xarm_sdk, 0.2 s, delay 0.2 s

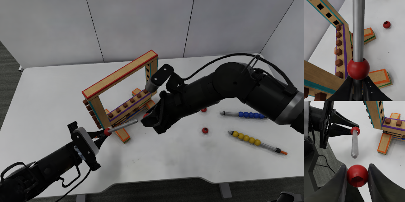R 218 9 287, 9 70 -71, 84 -44 -33, 23. L 237 152 160, 67 -55 -50, -74 -41 -53, 10. Camera -3 8 704, 54 -2 -84, -5 -100 -1
right.set_servo_cartesian([218.2, 9.2, 287.2, -155.2, -38.9, 46.1])
right.set_gripper_position(195)
left.set_servo_cartesian([236.5, 152.1, 160.0, -133.0, -43.2, -97.0])
left.set_gripper_position(84)

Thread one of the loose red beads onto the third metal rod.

right.set_servo_cartesian([221.0, 14.2, 291.1, -155.1, -39.9, 45.3])
right.set_gripper_position(0)
left.set_servo_cartesian([240.3, 147.8, 165.6, -130.9, -43.8, -98.9])
left.set_gripper_position(0)
